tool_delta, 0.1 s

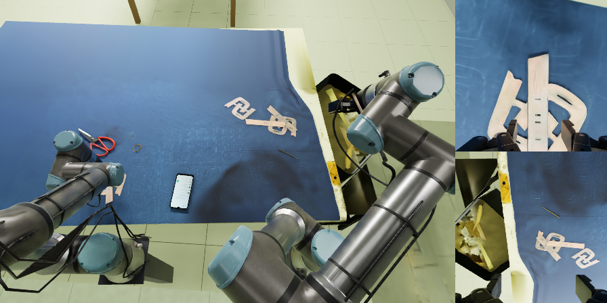R 365 640 499, -2 89 46, -100 -2 -1, 88. L -519 1021 433, 0 100 -1, -97 -1 -22, 57. Camera 1059, 0 87 49, 100 0 0

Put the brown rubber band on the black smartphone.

L497498499500500501499
